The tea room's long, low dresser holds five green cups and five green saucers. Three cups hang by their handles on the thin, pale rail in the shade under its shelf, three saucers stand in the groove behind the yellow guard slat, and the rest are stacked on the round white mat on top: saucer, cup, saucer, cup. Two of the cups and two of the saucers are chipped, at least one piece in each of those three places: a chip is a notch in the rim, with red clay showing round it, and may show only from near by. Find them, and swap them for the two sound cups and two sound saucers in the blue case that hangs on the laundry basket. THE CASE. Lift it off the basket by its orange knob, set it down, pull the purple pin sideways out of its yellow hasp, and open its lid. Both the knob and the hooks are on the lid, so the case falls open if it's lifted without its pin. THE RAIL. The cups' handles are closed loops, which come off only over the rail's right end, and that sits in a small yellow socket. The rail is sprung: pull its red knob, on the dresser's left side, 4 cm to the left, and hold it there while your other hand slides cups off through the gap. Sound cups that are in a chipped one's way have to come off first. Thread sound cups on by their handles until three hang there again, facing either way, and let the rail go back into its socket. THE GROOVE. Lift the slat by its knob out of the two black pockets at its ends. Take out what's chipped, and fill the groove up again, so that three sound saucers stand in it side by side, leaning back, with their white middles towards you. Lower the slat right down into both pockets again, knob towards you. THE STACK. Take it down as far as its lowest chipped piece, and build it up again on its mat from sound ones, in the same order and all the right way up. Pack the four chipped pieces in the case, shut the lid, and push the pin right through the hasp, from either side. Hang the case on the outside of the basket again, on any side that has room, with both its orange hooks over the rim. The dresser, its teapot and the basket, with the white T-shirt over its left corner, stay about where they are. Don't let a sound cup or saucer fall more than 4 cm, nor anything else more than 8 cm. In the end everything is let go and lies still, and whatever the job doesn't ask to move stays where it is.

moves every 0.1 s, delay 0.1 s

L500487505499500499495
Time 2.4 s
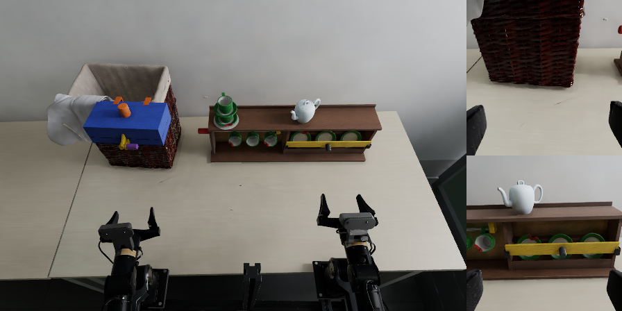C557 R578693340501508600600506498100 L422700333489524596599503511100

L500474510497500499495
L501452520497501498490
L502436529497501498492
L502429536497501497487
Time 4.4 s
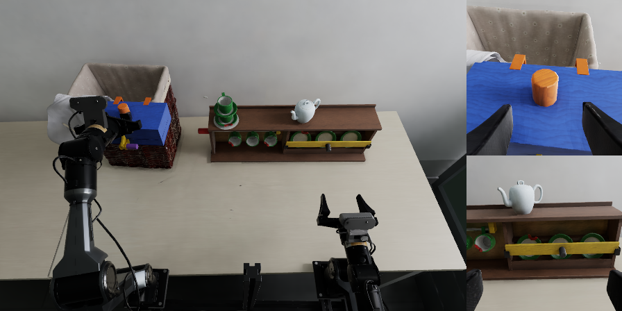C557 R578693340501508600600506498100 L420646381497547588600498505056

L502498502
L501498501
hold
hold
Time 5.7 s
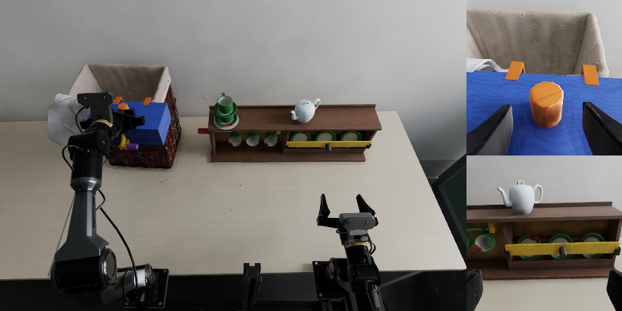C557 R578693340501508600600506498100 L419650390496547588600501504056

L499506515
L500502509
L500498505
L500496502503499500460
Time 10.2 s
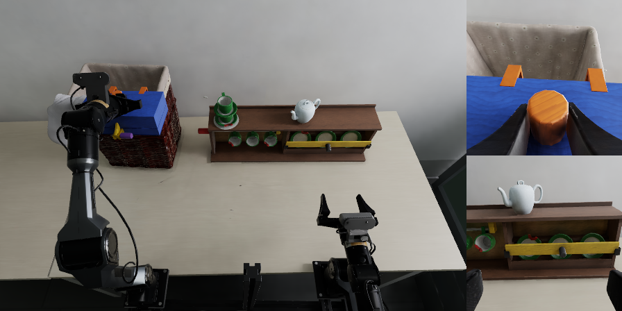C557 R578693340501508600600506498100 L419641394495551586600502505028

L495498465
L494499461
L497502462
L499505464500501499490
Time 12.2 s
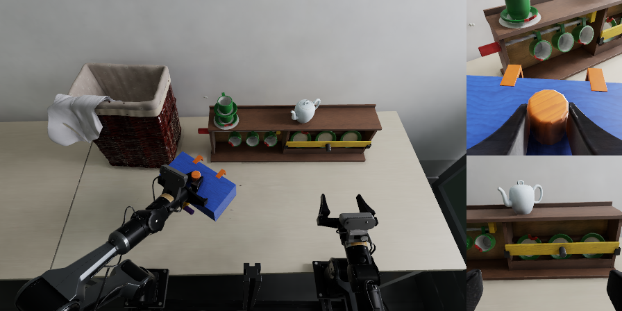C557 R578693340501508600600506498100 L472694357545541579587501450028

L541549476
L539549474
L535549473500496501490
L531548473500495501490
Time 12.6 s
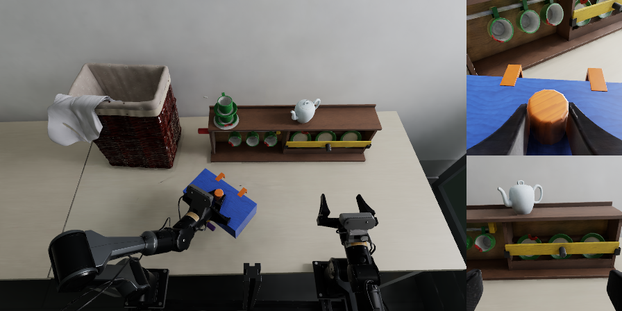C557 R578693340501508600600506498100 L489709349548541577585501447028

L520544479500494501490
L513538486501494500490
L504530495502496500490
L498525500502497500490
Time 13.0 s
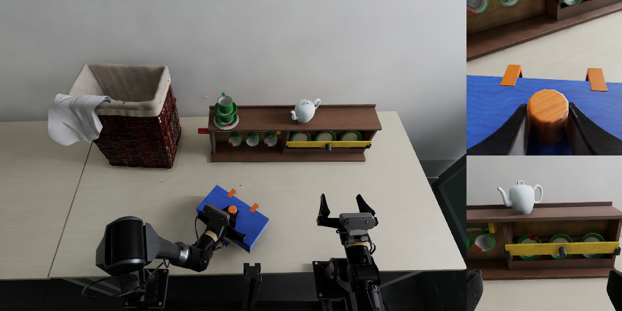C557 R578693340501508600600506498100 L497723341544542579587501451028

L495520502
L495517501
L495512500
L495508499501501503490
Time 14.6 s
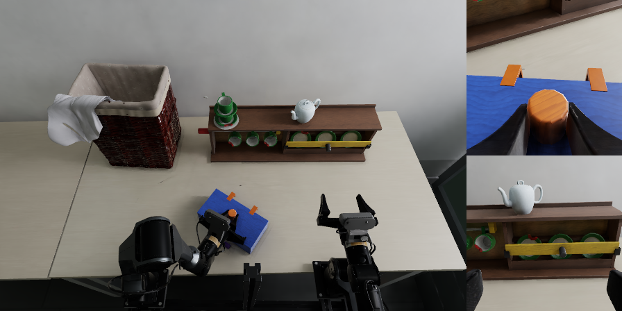C557 R578693340501508600600506498100 L497729342543540581588501453028

L499502500
L499502500
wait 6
R495501501496497497494 L500501499499500501525
R489502502492494495494 L500501499499500501525
R484503504487490492500 L494496488499500501520
R481503505485488491500 L487491478
R475504506483485489489 L481486469494496495500
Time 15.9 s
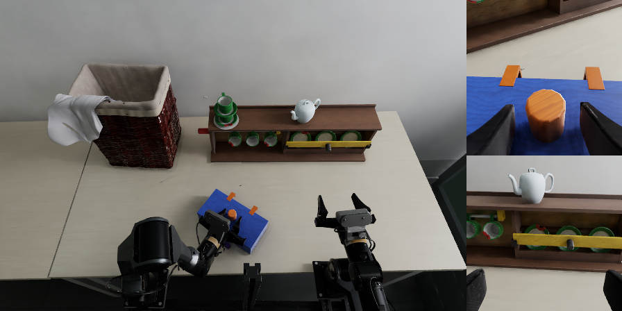C557 R574695341494517598600500506094 L496728340544540581587503451052

R471505507482482488489 L477483466489491490500
R466507508483477487495 L476487466479484482490
R461508508483476486500 L476494467471480476490
R474505506489481491500 L483501478477484482495
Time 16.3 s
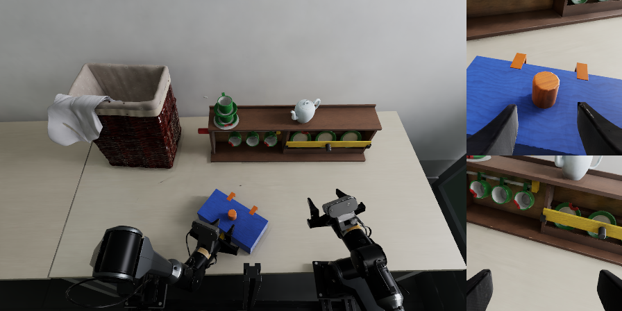C557 R564697342477538590595490529084 L490722329542543580591485461045

R474504504490482492489 L487511481475483480500
R483502504493485495489 L494510487483489486500
R474504505491480494494 L494515483476486480500
R464505505490474491500 L494519480471482476489
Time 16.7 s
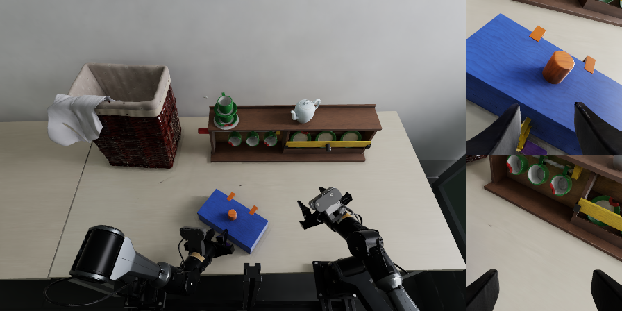C557 R556699343465551578586485548073 L486723324538552576590460483043

R455506504489469490500 L494523476465477471489
R451509502488468488487 L496525477464474471494
R448511501488467487488 L498525478463472473500
R445512500488467486494 L502523483467473477500
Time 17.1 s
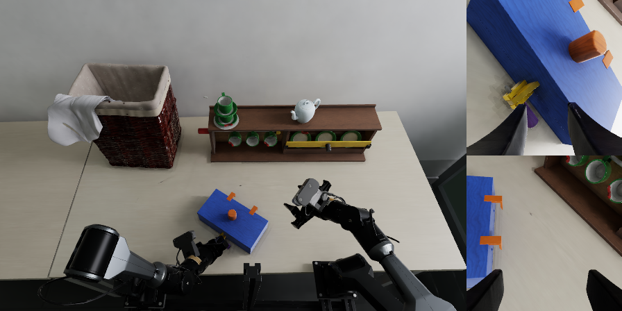C557 R542702344449565556563484576064 L485730318538565566573435521032

R445514499489467484500 L504522488471475481500
R444516498490466483491 L505517493479481487500
R444519497490466483491 L507512494484487490500
R445519496491466483500 L507507495490494494500
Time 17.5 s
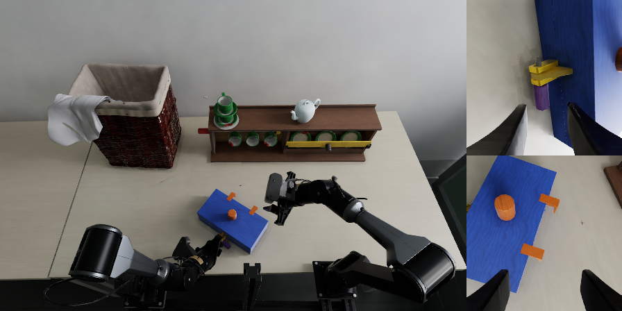C557 R523707344446580525528489595054 L484736315536574557549433556032

R446520495492467483500 L506504496494497497500
R455519495494470484500 L505502496497499499500
R464518495495474485500 L505501497
R477514496496481488500 L504502497
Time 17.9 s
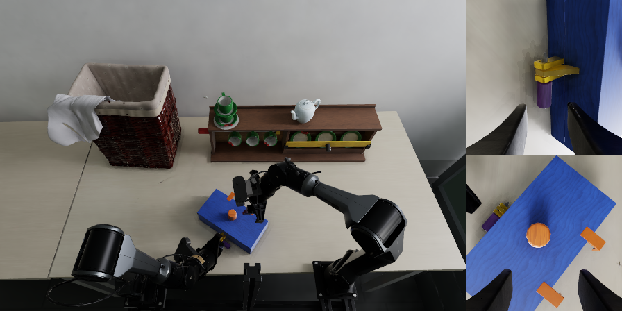C557 R505713342457590500491495599052 L485737315536575555544434561032

R485511497497486491500 L503502497
R494507498498492495500 L502502497
R498503499499495497500 L501501498
hold
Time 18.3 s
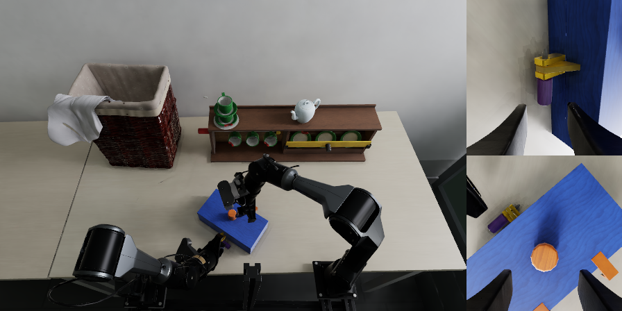C557 R500716341464593492477499597052 L486737315537576554545435561032

hold
hold
R501501501
hold
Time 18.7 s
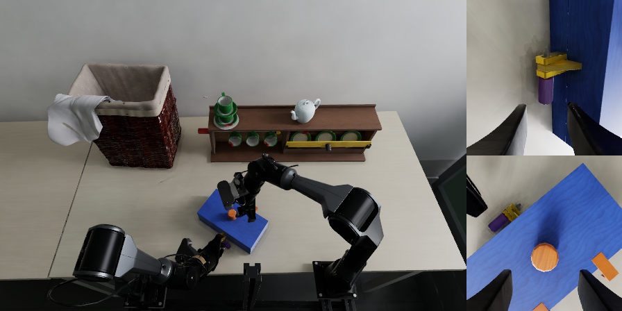C557 R500716341465593492476499597052 L486737314537576554544435562032

hold
hold
hold
R498509499
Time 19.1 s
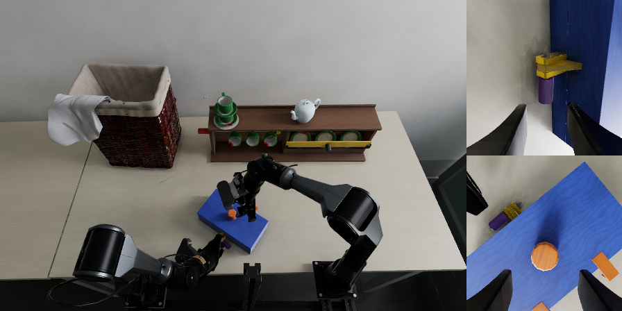C557 R500716341466594491475500597052 L486737314537576554544435562032

R496517499499500499500
R494523498
R493526497
R493524497
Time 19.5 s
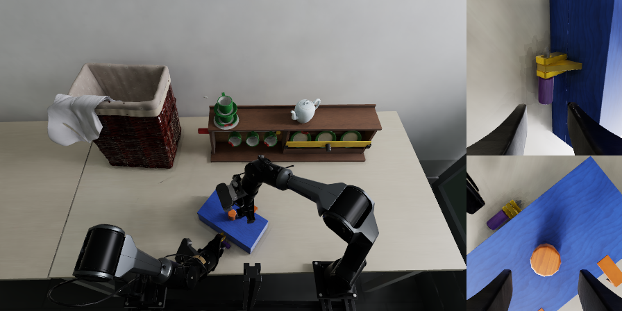C557 R499721341468594490474501596052 L486737314537576554544435562032

R493522497
R493518497
R494515498
R496510498
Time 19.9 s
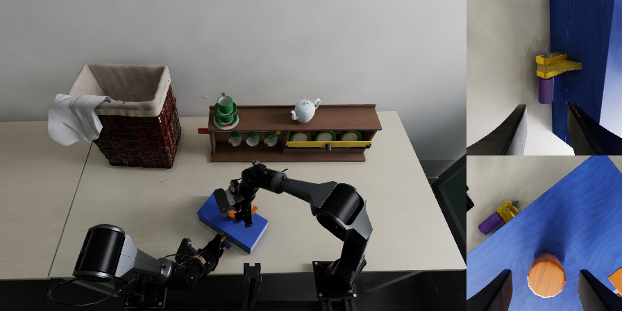C557 R498727341468594490473501596052 L486737314537576554544435562032

R497506498
R499503498498501501492
R499502498498501501492
R499502498499501501485
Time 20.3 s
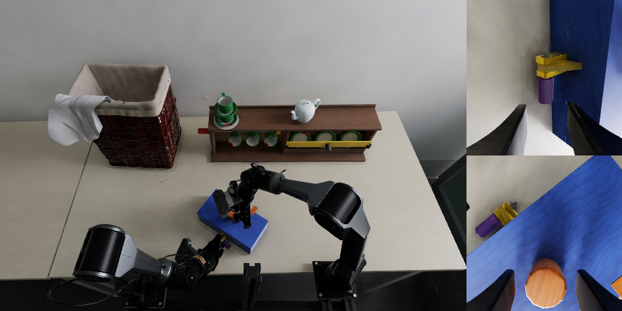C557 R497729341468594490473501596047 L486737314537576554544435562032

R499502498499501501485
R500501498499501500485
R500501499499501500485
R500501499499501500485
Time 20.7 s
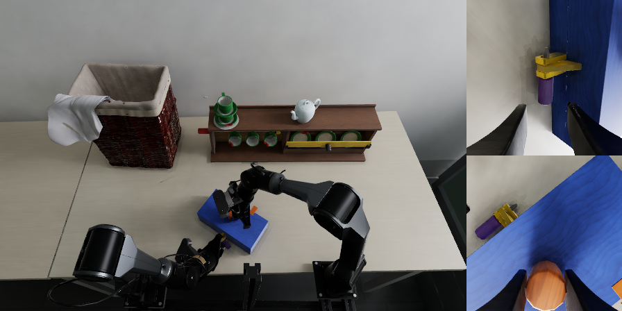C557 R496729340467594490473501596029 L486737314537576554544435562032

R501501499499501500492
R501501499499501500492
R500501499499501500492
R500501498
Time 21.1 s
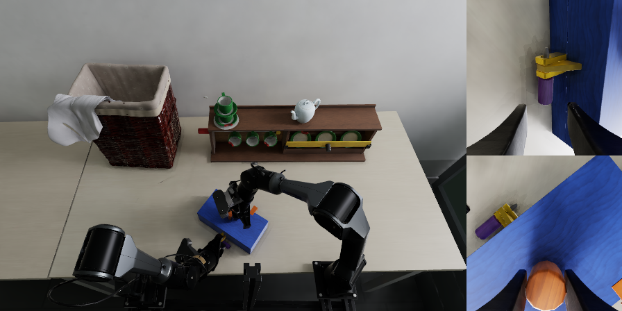C557 R496729340467594490473501596029 L486737314537576554544435562032

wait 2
L505506502
L509513505
L512516507
L513515507
L511513507
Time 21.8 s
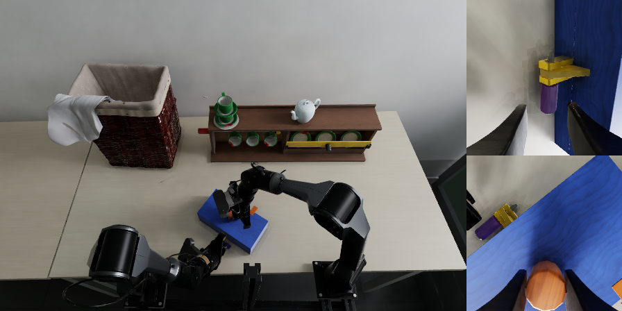C557 R496729340467594490473501596029 L488741316535577554543436563032

L510512508
L509510508
L508508507
L506504505
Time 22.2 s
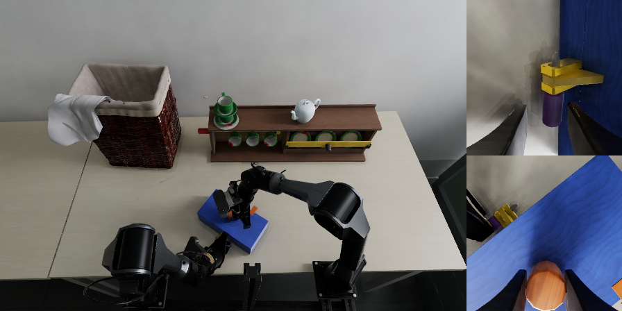C557 R496729340467594490473501596029 L490746318535577553544437564032

L505500503
L503499502502501499492
L502499502501501499492
L502499502501501499485
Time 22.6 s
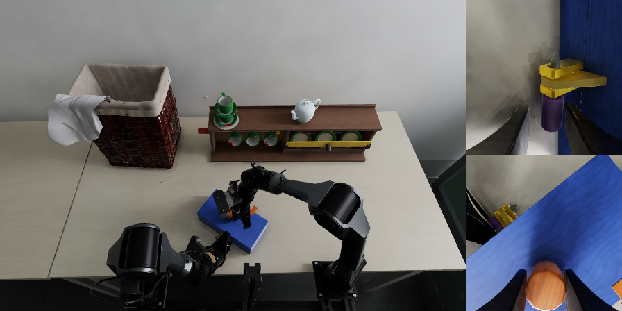C557 R496729340467594490473501596029 L491747319535577553544436564026

L502498502502501499485
L501499500501501500488
L500501499500500500490
L499501499500500500494
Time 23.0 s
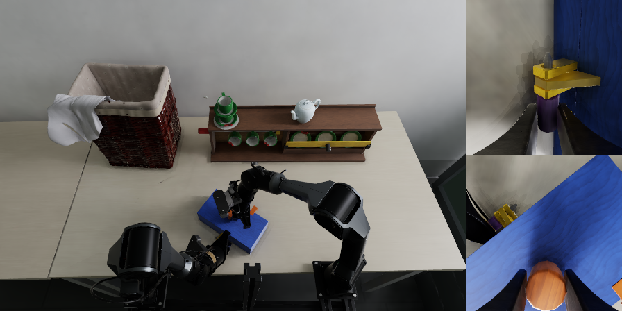C557 R496729340467594490474501596029 L491746320536576554543435563016

L499501500500500500494
L499501500500500501494
hold
hold
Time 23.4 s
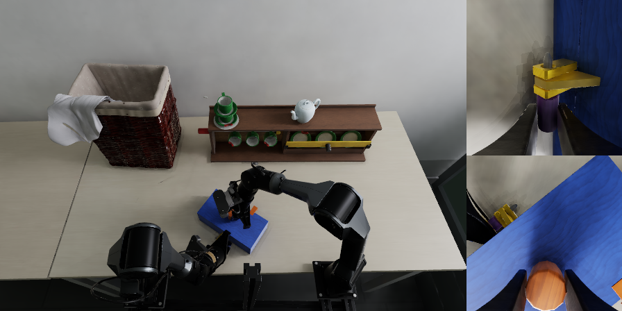C557 R496729340467594490474501596029 L491746320536576554543435563015

hold
L504500497
L508500495500501500490
L512500493
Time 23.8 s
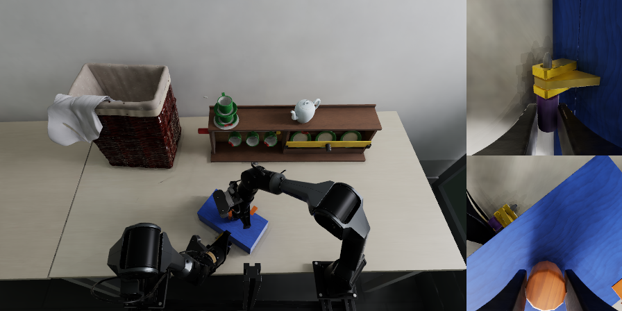C557 R496729340467594490474501596029 L492746320536576554544435562015

L514500491
L514499490
L514499490
L513499490
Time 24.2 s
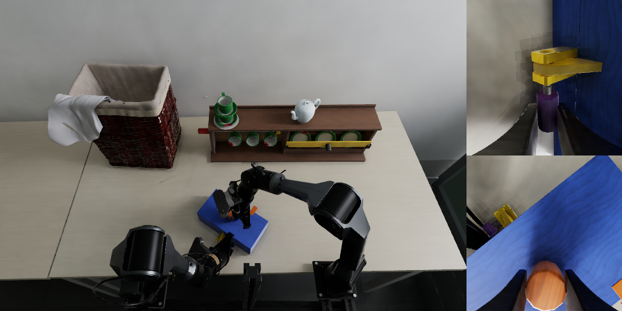C557 R496729340467594490474501596029 L494747318536576555544435562015

L507499495
L503499498
L503499498
L503499498
